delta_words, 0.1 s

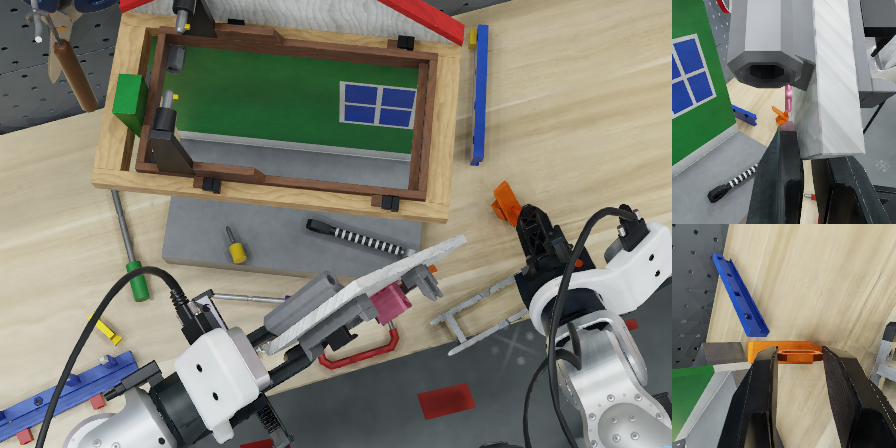R 171 753 205, -10 58 81, 48 74 -47, 25. L -5 636 105, 83 11 54, 54 6 -84, 7. Camera 791, 0 96 26, 100 0 0

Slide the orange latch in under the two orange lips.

R right 0 tipaway 0 close 25 L right 0 tipaway 0 close 7
